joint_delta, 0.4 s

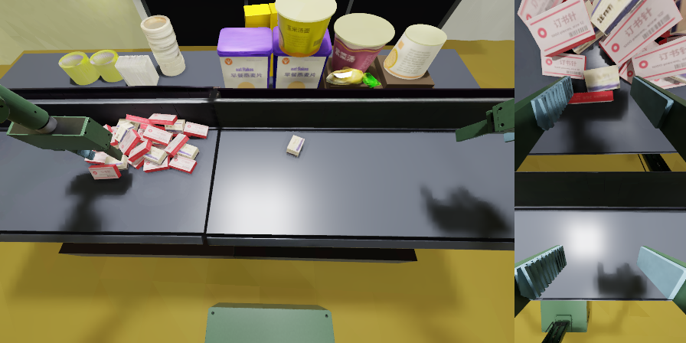R joints 165 -59 -110 -91 49 132 25, 624 -408 191, 37 0 -93, -1 -100 0, 86. L joints -142 -51 135 -99 -55 104 -41, 651 457 65, 17 0 -99, -1 -100 -1, 70. Torso joints 572. Base. Head 14 41. Camera 366 32 520, 46 3 -89, 2 -100 -2

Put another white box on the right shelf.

L506499502504505493502499 B500500500 E500500
